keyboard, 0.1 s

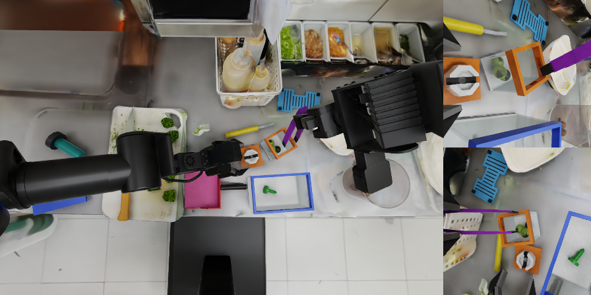R 190 463 129, -14 96 23, -93 -5 -37, 26. L 66 639 61, 76 64 15, 20 0 -98, 62. Camera 707, 1 99 14, 100 -1 0

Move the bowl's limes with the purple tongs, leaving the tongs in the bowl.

R> d5 e2 x4
